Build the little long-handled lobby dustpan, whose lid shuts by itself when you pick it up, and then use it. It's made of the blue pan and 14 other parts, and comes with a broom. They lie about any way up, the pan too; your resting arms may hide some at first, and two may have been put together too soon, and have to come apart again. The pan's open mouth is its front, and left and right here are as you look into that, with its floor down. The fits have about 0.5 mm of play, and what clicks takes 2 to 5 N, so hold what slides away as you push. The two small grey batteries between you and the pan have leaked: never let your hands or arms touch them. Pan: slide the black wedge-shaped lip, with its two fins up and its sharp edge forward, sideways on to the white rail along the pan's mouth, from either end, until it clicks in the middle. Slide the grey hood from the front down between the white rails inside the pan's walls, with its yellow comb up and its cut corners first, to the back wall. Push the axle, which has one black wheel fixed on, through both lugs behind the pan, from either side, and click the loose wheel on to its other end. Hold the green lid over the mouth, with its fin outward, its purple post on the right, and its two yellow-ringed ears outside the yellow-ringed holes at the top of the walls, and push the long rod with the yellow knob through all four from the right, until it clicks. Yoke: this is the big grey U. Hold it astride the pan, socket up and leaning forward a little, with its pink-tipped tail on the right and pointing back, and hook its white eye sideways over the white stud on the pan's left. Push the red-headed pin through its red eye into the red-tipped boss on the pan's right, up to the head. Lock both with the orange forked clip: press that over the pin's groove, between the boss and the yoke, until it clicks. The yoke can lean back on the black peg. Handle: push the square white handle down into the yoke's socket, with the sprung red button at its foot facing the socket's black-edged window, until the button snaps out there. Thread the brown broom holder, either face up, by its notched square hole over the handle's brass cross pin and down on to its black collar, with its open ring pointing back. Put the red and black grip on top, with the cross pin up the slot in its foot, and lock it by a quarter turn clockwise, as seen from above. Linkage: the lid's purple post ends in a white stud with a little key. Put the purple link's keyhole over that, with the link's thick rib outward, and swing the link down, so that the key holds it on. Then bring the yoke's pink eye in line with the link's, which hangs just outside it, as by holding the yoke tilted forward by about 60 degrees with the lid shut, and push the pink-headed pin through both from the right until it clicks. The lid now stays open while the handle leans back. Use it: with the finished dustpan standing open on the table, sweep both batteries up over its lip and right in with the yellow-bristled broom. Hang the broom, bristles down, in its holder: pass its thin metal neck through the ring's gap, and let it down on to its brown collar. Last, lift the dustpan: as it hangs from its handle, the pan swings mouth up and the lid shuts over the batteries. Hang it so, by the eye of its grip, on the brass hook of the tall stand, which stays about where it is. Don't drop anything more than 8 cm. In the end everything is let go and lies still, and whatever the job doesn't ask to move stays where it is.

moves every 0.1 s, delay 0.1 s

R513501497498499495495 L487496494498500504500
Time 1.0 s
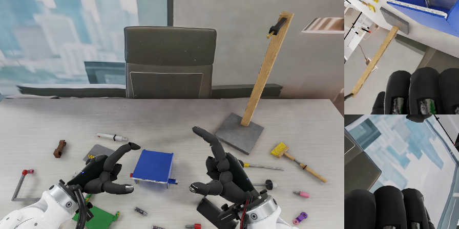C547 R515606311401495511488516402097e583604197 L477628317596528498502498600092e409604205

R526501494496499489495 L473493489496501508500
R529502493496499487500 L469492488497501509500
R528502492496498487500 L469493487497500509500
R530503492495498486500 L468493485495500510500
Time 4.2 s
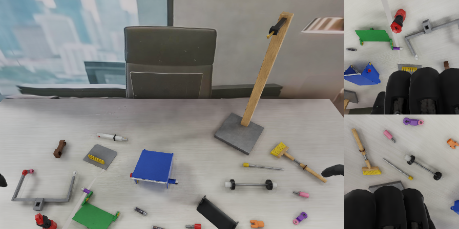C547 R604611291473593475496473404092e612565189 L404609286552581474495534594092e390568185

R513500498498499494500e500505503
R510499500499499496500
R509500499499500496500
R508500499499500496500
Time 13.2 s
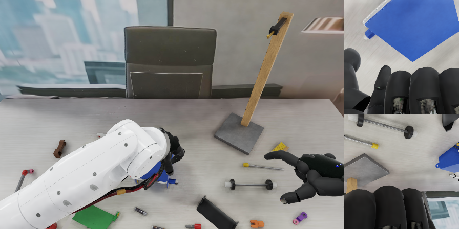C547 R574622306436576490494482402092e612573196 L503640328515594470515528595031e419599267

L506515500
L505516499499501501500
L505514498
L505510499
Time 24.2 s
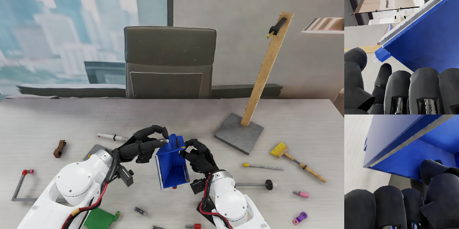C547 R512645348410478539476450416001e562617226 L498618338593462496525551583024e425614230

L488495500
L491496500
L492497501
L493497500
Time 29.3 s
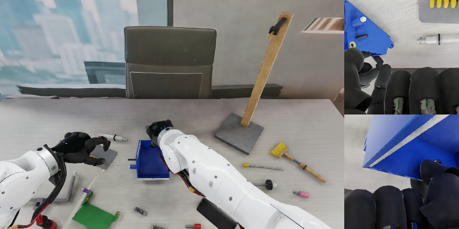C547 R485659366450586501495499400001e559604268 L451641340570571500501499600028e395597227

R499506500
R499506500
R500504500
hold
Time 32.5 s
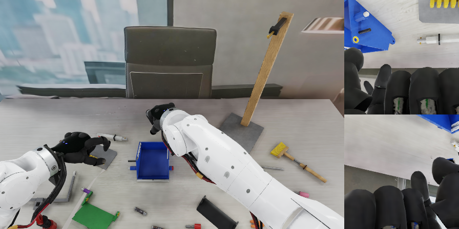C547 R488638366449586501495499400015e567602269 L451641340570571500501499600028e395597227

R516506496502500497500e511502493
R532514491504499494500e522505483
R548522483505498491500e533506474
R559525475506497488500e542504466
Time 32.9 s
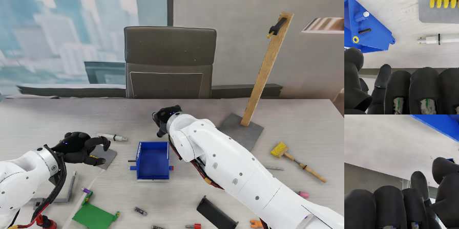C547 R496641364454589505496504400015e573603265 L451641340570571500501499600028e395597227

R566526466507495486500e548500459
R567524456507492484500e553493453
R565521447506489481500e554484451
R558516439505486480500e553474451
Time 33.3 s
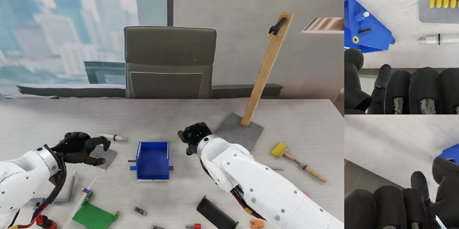C547 R521649350472595512508515401015e592601250 L451641340570571500501499600028e395597227

R549511432504482480500e551465453
R539507428502479480500e547457458
R529503426500478481500e541451466
R518499427499477484500e534449474
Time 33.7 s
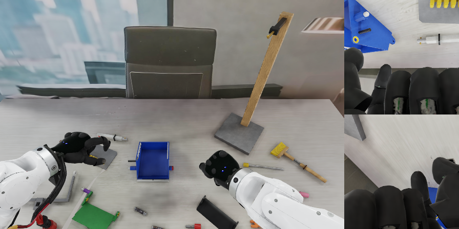C547 R538651325495599515538516409015e611588233 L451641340570571500501499600028e395597227

R510497431497477486500e527450482
R505496437496479488500e520454489
R502495447497482491500e514461494
R500497459497486494500e510470498
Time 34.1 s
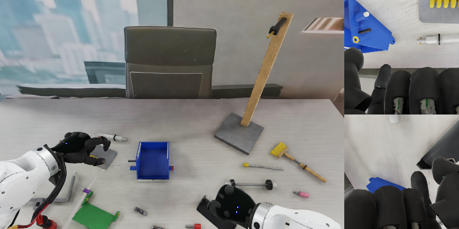C547 R541649299509599514566505425015e621570226 L451641340570571500501499600028e395597227

R500499474497491496500e505482500
R500500489499496498500e502492500
R500500497
hold
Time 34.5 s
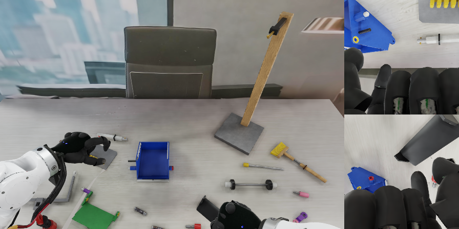C547 R541649290512598513574500433015e623563226 L451641340570571500501499600028e395597227

hold
hold
R500510500
R500518500
R500520499
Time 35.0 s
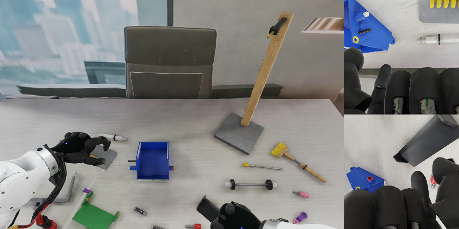C547 R541651290512598514574500433015e623564225 L451641340570571500501499600028e395597227

R499512499
R499509499
R499510500
R499510500
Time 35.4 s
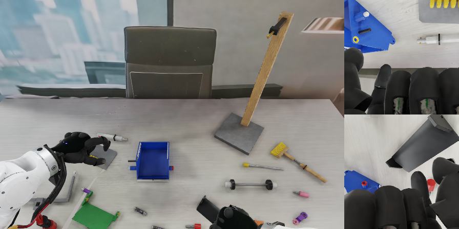C547 R541656290512598514574500433015e622569224 L451641340570571500501499600028e395597227

R499509500
R499508500
R500508500
R500508500
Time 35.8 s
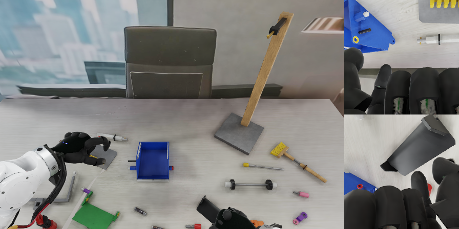C547 R541659290512598513574500433015e620571224 L451641340570571500501499600028e395597227

R500506500
R499503500
hold
hold
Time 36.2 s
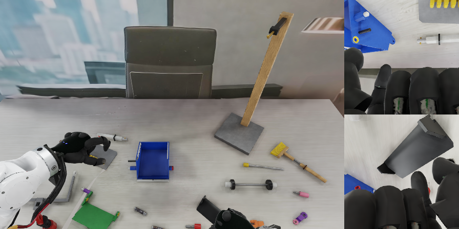C547 R541661290512598513574500433016e620573224 L451641340570571500501499600028e395597227

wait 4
R512507504
R523514508
R525516509
R520514508
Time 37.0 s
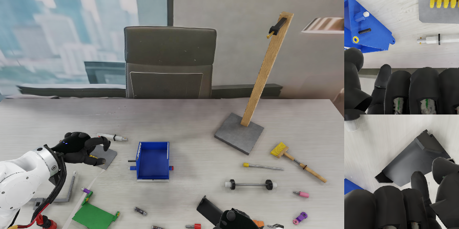C547 R546665292511599513575500433016e620573224 L451641340570571500501499600028e395597227

R510513505
R504513503
R500507501500501501482
R500503500499501500482
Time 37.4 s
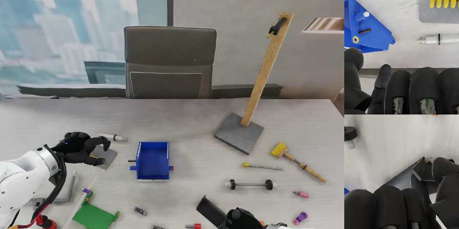C547 R550669294512598513574500433008e619574224 L451641340570571500501499600028e395597227

hold
hold
hold
R500489500
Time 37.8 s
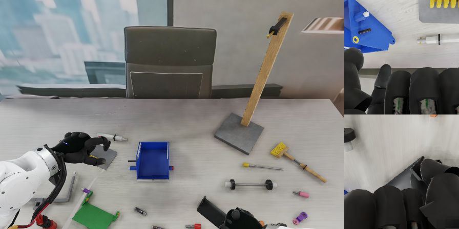C547 R550670294512598513574500433001e619574224 L451641340570571500501499600028e395597227

R500477500
R501471501
R502471500
R502483500
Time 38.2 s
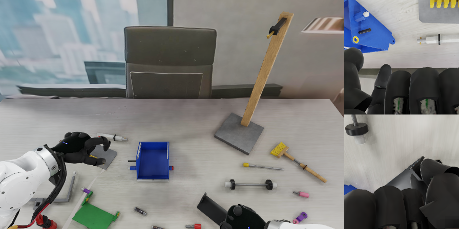C547 R549662293512599512574499432001e621569225 L451641340570571500501499600028e395597227

R501494501
hold
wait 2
R495495514501492501500 L503501501503507503500
R489491527501485501500 L507501502506513506500
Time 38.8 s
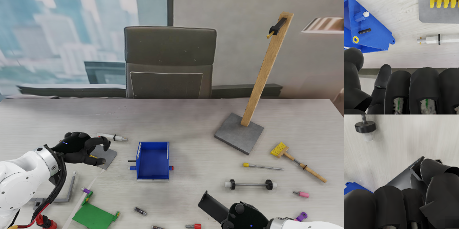C547 R549659293512599512576499435001e622566226 L451641339570572499503499600028e395597227

R493491526502491500500 L504500504504508504500
R491491528502490501500 L504499504505508504496
R488493531501484501500 L507500503507513506500
R492493527502491501500 L505499503504509504500
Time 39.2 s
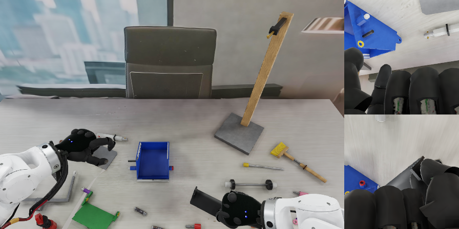C547 R545657302509599514587499451001e620572229 L453641340563577494519492598027e394596231

R490496528502491501500 L505499504505508504500
R486502529500484501500 L507500503507513507500
R490499525501491502500 L505499503504508504500
R489502527502491502500 L504497505505508504500
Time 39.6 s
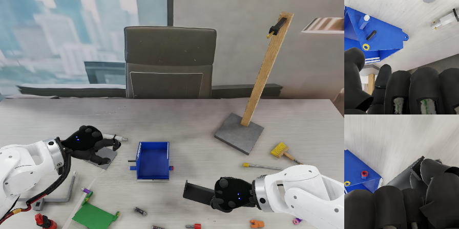C547 R542656312505599516594500467001e615581237 L456641341556582491534486593027e394596236

R487511528501485501500 L507500503507512506500
R489507525501490501500 L506499503504508504500
R489506526501490501500 L506498503504508504500
R488513528500486501500 L507499503506513506500
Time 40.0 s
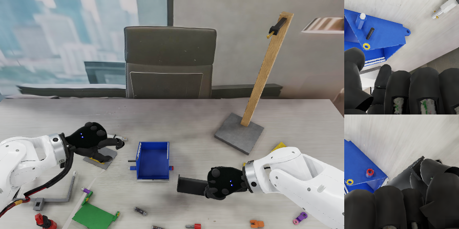C547 R538660321501599517598502483001e609587247 L458641342549587491547483587027e395595241

R489509525501491501500 L506498503505509504500
R492511516501496500500 L507498505505509504500
R495520508500496500500 L509500503507513506500
R497516504 L511498505508515507500e498487523
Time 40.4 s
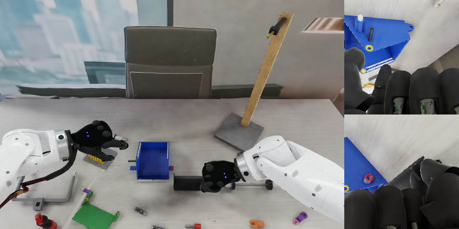C547 R535666328499598517600502495001e602589257 L460642342540591491562481576027e395593246

R497505503 L510498505508515507500e497485524
R498499502 L507499505508515508500
L508498504508515508500
L510498504508515507500
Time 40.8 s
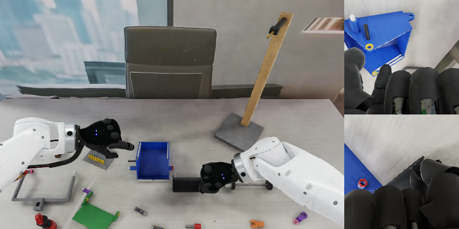C547 R534668329499599517600502496001e600590259 L464642343528596494579481558027e395589255

L511498505508515507500
L510498505508515507500e502483523
L511497504508515507500e502481523
L508499505508515509500
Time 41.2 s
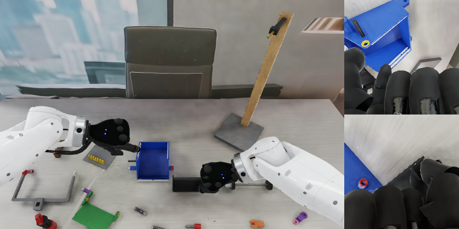C547 R534668329499599517600502496001e600590259 L468641344517599501592484537027e397585263

L509499505508515508500
L511504505508515507500
L510509504507514507500
L507507502504508504500
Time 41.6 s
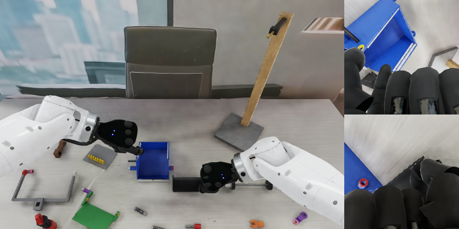C547 R534668329499599517600502496001e600590259 L471643346506599510599493515027e400580270

L505505502503505502500
L503507502503505503500
L504507502502505503500
L504506502502504502500
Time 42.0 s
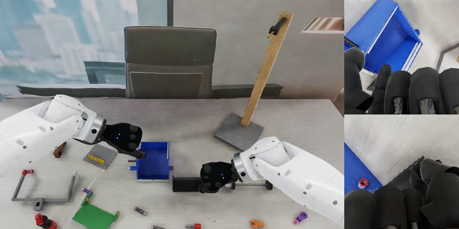C547 R534668329499599517600502496001e600590259 L473646346502599514600497506027e402579273

L503506502502504502500
L503507501502504502500
L504505501502504501500
L503503501
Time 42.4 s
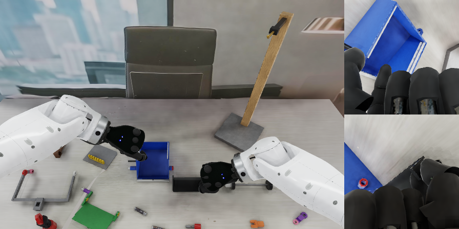C547 R534668329499599517600502496001e600590259 L474649347500599516600500500027e404579275

hold
hold
hold
hold
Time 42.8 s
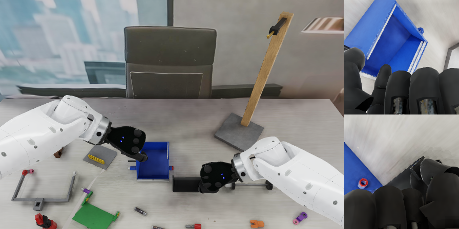C547 R534668329499599517600502496001e600590259 L474650347500599517600500498027e405579276

R499502500 L501507501
R499503499500500498500 L501514501
R499503499 L501516501
R498501499 L500511499
R499502500 L500508499
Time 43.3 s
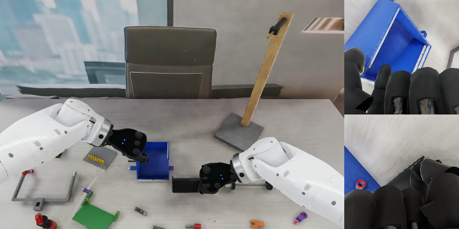C547 R534669329500598517600501496001e599591259 L474654348501598517600500498027e407580276

R500504500 L500508500
R500504500 L500509500
R500503500 L500506499
L500506499
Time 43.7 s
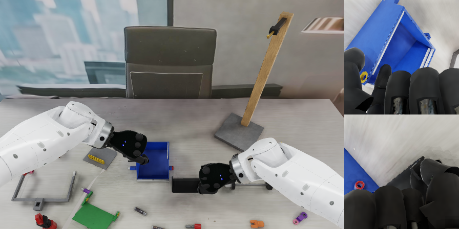C547 R534670329500598517600501496001e599591259 L474656348501598517600500498027e409581277

L500507500
L500508500
L500505499500499500475
L500503499500499500475
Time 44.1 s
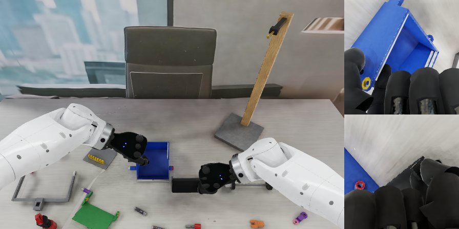C547 R534670329500598517600501496001e599591259 L474659348500598518600500498015e410582277

L500501499
hold
hold
hold
L500501500
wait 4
R500500498500500499500
R500500497500501498500
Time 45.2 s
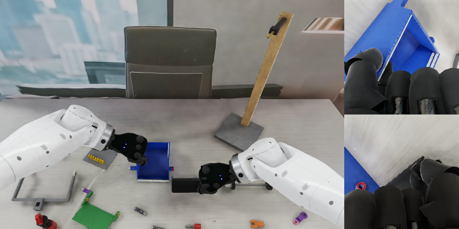C547 R533670329500598518600500496001e599591259 L475659348501598518600500499004e410582277

R500499497
R500499496
R500499497499502500500
R500499497
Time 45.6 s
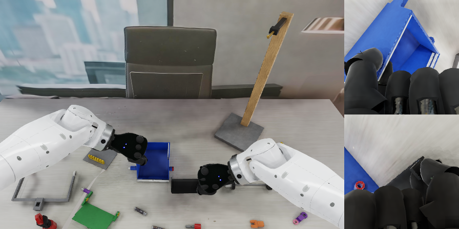C547 R533670328502598518600499495001e599591259 L475659348501598517600500499004e410582277

R499499498
R498499499
R496499500
R495499500
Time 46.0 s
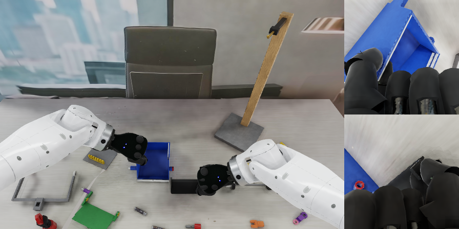C547 R533670328503598517600498494001e599591258 L475659348501598517600500499004e410582277

R493499500
R493499500
R493499500
R492499500
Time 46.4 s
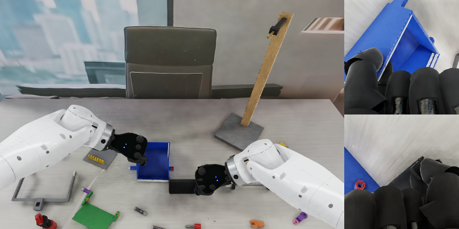C547 R531670328503598517600498494001e599592258 L474659348501598518600500499004e410582277

R490499500
R489499499
R490498498
R492498498 L501501498
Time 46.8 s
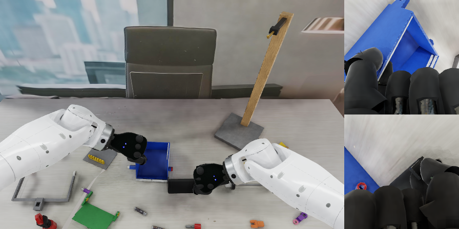C547 R529670328503598517600498493001e598592259 L474659349500598518600500500004e410582277

R498499499 L501501498
L501501498
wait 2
R498500498500501500500
R497500498
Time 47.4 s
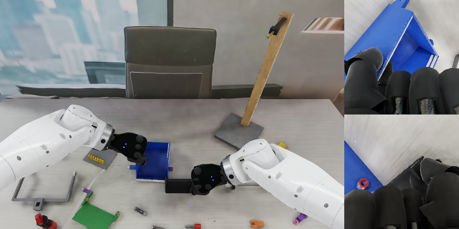C547 R528670328503598517600498494001e597593259 L474659348500598518600500499004e410582277

R497499498500502500500
R497499498
R497500497500502501500
R497500498
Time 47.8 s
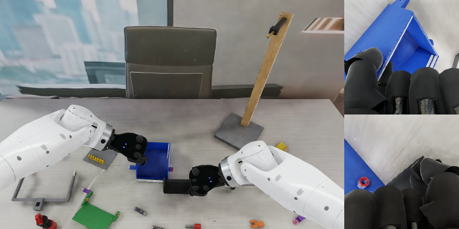C547 R526670327503598517600499491001e597593258 L474659348500598518600500499004e410582277

R495500499
R493499500
R492499500
R492499500
